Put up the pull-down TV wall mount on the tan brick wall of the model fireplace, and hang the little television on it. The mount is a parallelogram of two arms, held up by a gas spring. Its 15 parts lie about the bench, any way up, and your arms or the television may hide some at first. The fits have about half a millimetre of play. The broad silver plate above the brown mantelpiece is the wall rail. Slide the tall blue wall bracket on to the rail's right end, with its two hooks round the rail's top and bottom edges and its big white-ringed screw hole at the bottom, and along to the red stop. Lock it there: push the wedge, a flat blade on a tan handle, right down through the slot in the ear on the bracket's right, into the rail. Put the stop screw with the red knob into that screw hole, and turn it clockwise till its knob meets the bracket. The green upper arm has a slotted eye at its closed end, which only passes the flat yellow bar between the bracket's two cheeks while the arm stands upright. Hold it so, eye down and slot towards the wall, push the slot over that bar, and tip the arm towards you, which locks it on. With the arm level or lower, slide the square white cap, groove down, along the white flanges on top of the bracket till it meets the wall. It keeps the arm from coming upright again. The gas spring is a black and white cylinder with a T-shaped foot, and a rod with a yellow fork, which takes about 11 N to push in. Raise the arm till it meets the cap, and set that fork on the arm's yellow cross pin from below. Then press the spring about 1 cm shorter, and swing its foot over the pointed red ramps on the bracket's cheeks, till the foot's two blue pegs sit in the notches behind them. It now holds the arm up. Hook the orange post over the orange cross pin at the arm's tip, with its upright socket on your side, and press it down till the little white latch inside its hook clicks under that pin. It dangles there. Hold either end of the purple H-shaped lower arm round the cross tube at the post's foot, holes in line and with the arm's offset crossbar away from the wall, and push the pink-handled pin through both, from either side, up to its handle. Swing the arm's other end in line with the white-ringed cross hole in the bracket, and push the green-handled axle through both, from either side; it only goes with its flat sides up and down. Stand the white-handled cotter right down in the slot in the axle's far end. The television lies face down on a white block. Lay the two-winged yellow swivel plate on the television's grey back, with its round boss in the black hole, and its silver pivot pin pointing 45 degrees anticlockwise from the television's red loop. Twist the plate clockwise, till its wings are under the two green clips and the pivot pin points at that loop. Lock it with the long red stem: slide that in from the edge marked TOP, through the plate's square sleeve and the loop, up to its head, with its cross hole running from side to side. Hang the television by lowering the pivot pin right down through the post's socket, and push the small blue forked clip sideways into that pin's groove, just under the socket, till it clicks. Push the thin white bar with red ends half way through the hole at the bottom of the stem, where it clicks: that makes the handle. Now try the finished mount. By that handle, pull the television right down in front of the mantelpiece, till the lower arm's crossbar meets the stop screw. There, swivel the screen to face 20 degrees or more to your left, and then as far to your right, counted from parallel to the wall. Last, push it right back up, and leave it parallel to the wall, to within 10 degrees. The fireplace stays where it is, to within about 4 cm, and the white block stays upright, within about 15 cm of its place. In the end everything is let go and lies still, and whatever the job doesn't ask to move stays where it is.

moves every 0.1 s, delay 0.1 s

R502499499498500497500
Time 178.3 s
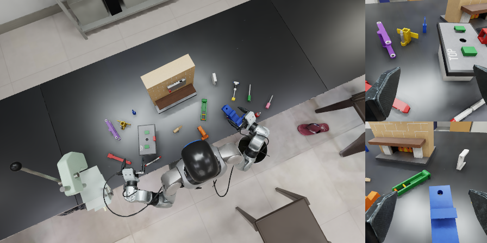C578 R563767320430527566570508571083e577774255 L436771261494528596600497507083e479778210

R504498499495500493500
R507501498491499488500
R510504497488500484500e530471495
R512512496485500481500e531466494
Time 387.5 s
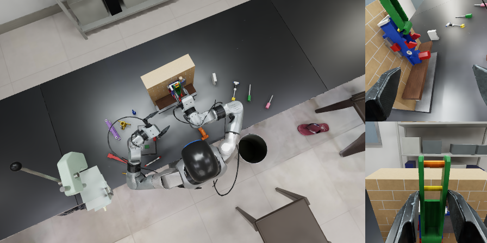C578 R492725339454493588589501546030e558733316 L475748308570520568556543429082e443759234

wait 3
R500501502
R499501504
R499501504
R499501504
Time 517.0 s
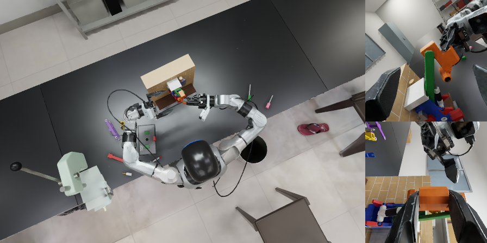C578 R499729323400499500501400503031e584733301 L483721323593491534533559426082e444731262

R500499500500500500508
hold
hold
hold
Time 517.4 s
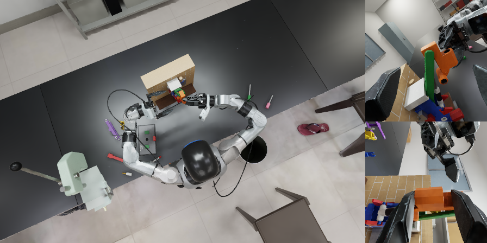C578 R499729323400500501500400503040e584733301 L483721323593491534533559426082e444730262

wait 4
R505499494 L501489502504498497500
R511499489 L501477504508497494500
R513498485 L500458505514495489500
R512496483 L498445505518494485500
R508496487 L493436501520493481500
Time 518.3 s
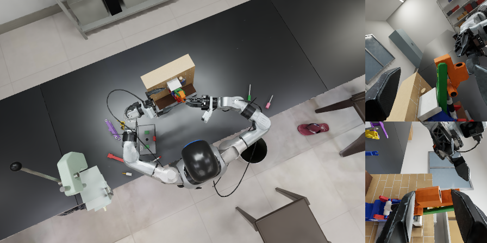C578 R503730321400501503499400503040e587729297 L484712324591480537540564434082e444730262

R505497491 L488432497521492479500
R502497495 L482432490520492477461
R501499498 L479434486520493476461
R501500499 L473439481519494475475
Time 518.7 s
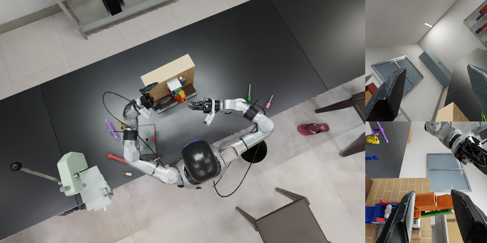C578 R504729317400500501500400503040e588725294 L479689323578449536562564456059e445728264

L469441477519495474494
L464447474518495473500
L460452472517496472500
L457460470516497472500
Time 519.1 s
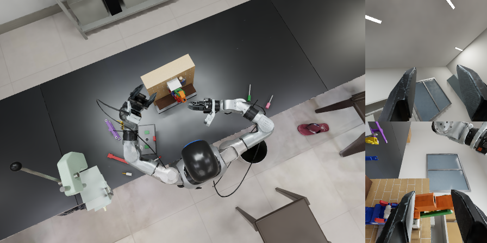C578 R504728317400499501501400503040e588724294 L468669315555421526583549474044e446727265

L454465469515497472500e500506503
L451473469514498472500e500508502
L449479469513498473500
L449486469512499473500
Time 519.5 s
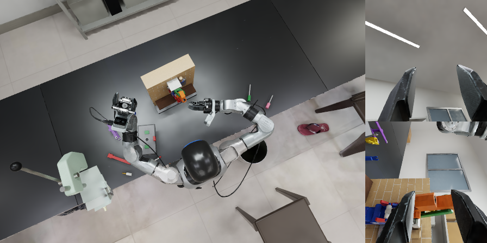C578 R504729317400499501501400503040e588724294 L451657303521403510597520484044e446728265

L448494471511500472500
L446502473511500471500
L446507474510501472500
L446514477510502472500e500511503
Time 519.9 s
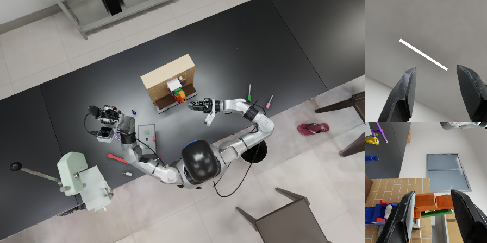C578 R504729317400499501501400503040e588724294 L432654292485401494598486486044e445728264

L447520480509503471500e500512504
L450525480509502472500
L454527480508502473500
L456534486508503473500
